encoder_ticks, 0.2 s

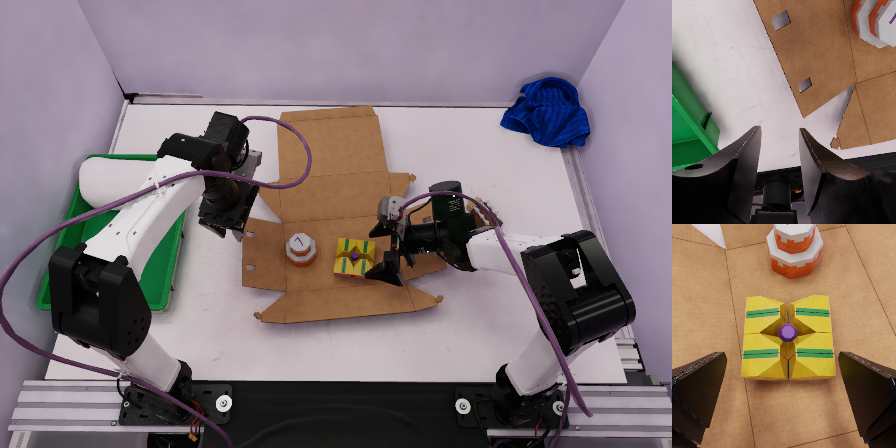R joints 22 95 41 12 -56 -35, 285 -56 68, 9 93 -36, 99 -11 -2, 92. L joints -19 92 82 -67 -1 -3, 287 213 147, 24 -6 -97, -27 -96 0, 31. Camera -178 9 943, 52 1 -85, 1 -100 0
2296,3129,2517,2187,1416,1650,92,1830,3094,2982,1290,2037,2016,31

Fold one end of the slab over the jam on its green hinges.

2287,3137,2524,2180,1412,1636,93,1830,3094,2982,1290,2037,2016,32
